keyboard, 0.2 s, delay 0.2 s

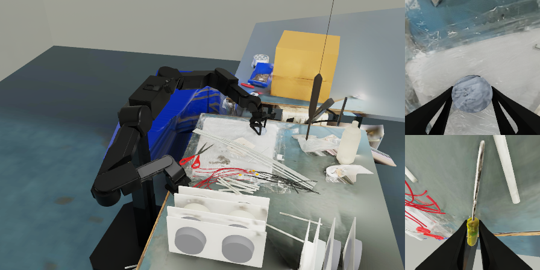R -98 1157 1230, 9 94 32, -72 29 -63, 20. L 328 1146 1722, 29 95 -14, -45 0 -89, 67. Base. Camera 1176, 0 56 83, 100 0 0

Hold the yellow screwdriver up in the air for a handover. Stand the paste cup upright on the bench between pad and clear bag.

R> d15 r38 w14 i2 q7 l5 x11 L> d33 r10 s35 k1 e5 l1 x13
